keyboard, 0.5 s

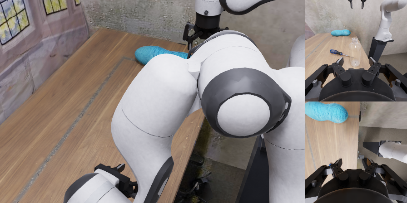R 174 612 914, 1 100 1, 95 -1 -32, 85. L -50 793 549, 46 40 79, 87 0 -50, 85. Camera 926, 0 68 74, 100 0 0

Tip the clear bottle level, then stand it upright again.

L> d22 f18 w48
